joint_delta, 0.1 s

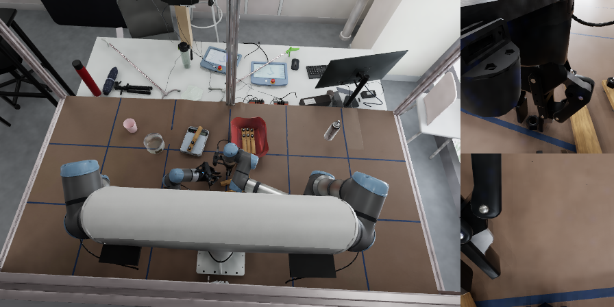R joints 30 -40 72 -82 110 -14, 464 -21 16, -1 0 -100, 99 -12 -1, 32. L joints -24 -119 -75 -172 -97 -14, 418 44 49, 27 -74 -61, -94 -34 0, 21. Camera -155 -25 1609, 42 0 -91, 4 -100 2

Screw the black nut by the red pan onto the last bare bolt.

R501500505494500499469 L500500500500500500499
